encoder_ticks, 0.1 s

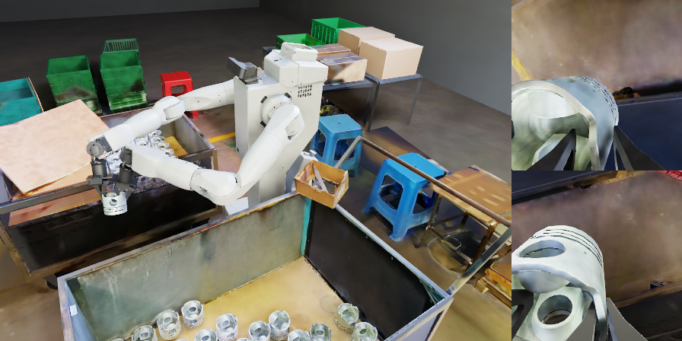R joints -82 -9 83 42 -17 -36 68, 805 72 522, 10 34 -93, 99 -14 6, 8. L joints 68 30 -69 -81 -32 32 84, 730 91 507, 32 3 -95, -92 23 -30, 31. Torso joints -592. Base. Camera 646 1367 1428, -32 -76 -56, -92 39 0
1111,1949,2995,2529,1850,1637,2820,8,2824,2392,1267,1128,1682,2417,3003,31,-592,0,0,2048

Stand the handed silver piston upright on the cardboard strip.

1108,1950,2993,2529,1847,1637,2824,0,2822,2405,1268,1104,1680,2433,2994,31,-592,0,0,2048
